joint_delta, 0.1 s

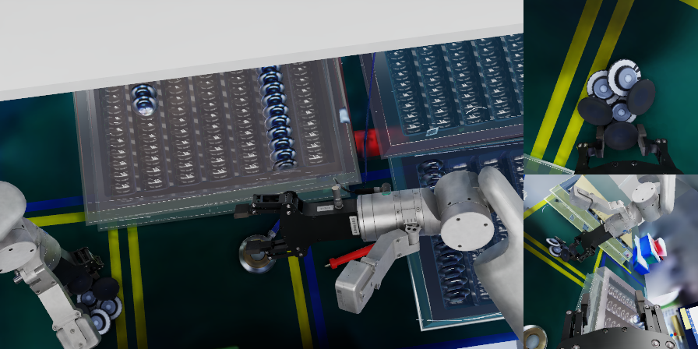R joints -5 28 -20 -113 -12 -28 57, 283 45 200, 5 97 -24, 67 14 73, 54. L joints -73 68 112 -99 20 -29 -56, 264 319 16, -18 -9 -98, -45 89 0, 40. Camera 170 49 1021, 22 -3 -98, -12 -99 0

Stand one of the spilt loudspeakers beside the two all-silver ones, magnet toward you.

R514481484516481503497499 L487510495485489489482489
